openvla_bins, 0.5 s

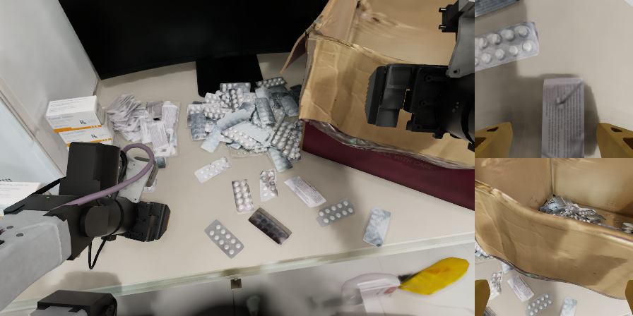R 222 -74 386, 12 -31 94, 99 7 -11, 94. L -177 103 620, 13 13 98, 97 19 -15, 60. Camera 573, -5 -63 -78

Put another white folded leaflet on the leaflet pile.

128 128 128 128 128 128 255 128 128 128 128 128 128 162
